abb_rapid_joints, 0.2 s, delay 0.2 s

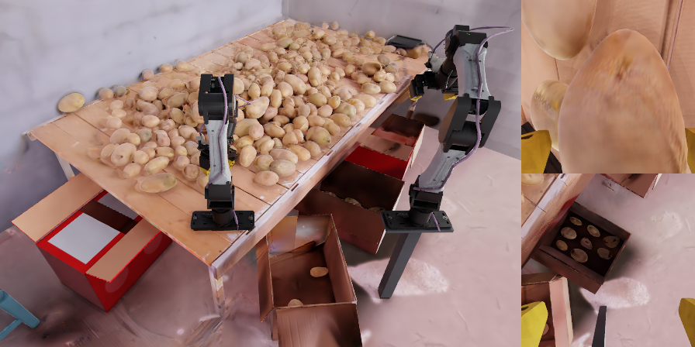R joints -14 77 97 -84 -5 -12, 269 -360 750, 44 -2 -90, -1 -100 2, 94. L joints -1 106 61 -69 -16 -57, 216 351 482, -38 28 -88, 69 -54 -48, 88. Camera -747 198 1325, 75 -1 -66, -1 -100 0
T_ROB_R: MoveAbsJ [-13.6,77.1,96.7,-84.0,-4.9,-12.2], vmax, fine, tool0;
T_ROB_R: g_MoveTo 94.4;
T_ROB_L: MoveAbsJ [-1.3,106.4,61.4,-68.8,-16.1,-56.5], vmax, fine, tool0;
T_ROB_L: g_MoveTo 87.8;

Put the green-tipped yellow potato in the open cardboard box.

T_ROB_L: MoveAbsJ [-1.2,105.3,60.0,-67.7,-16.2,-55.8], vmax, fine, tool0;
T_ROB_L: g_MoveTo 88.2;
